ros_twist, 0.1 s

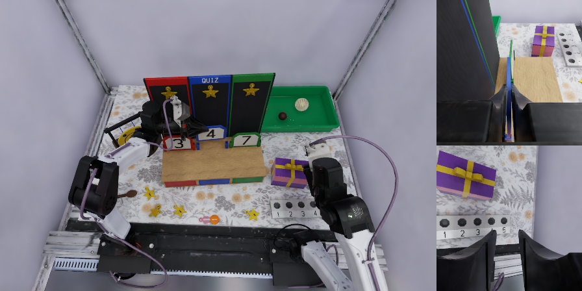R 177 -335 268, 75 -24 -61, 6 -90 43, 32. L 375 42 237, 16 -99 -5, -99 -16 -7, 5. Camera -148 -20 999, 51 1 -86, 4 -100 1

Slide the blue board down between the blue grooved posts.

right_twist: {linear: {x: 0.074, y: -0.041, z: 0.040}, angular: {x: 0.74, y: -0.11, z: -0.44}}
right_gripper: {position: 0.032}
left_twist: {linear: {x: -0.004, y: 0.001, z: 0.005}, angular: {x: -0.02, y: -0.03, z: 0.01}}
left_gripper: {position: 0.000}
